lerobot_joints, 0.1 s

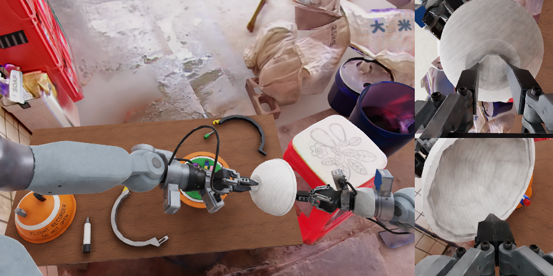R joints -73 -5 -1 104 92 4 -58, 334 -214 630, 26 93 -25, 72 -35 -59, 0. L joints 122 62 -58 -113 3 -20 -28, 353 -107 670, -4 -92 -40, -11 40 -91, 28. Camera 103 31 1381, 50 -4 -87, -8 -100 0
{"right_j1.pos": -72.5, "right_j2.pos": -4.8, "right_j3.pos": -1.5, "right_j4.pos": 104.1, "right_j5.pos": 91.6, "right_j6.pos": 3.5, "right_j7.pos": -58.2, "right_grip.pos": 0, "left_j1.pos": 122.3, "left_j2.pos": 62.0, "left_j3.pos": -58.2, "left_j4.pos": -113.2, "left_j5.pos": 2.8, "left_j6.pos": -20.1, "left_j7.pos": -27.7, "left_grip.pos": 27}

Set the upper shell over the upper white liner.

{"right_j1.pos": -68.4, "right_j2.pos": 3.4, "right_j3.pos": 4.3, "right_j4.pos": 105.1, "right_j5.pos": 79.7, "right_j6.pos": -2.0, "right_j7.pos": -53.2, "right_grip.pos": 0, "left_j1.pos": 111.5, "left_j2.pos": 64.1, "left_j3.pos": -57.3, "left_j4.pos": -114.3, "left_j5.pos": -6.9, "left_j6.pos": -26.0, "left_j7.pos": -17.2, "left_grip.pos": 0}
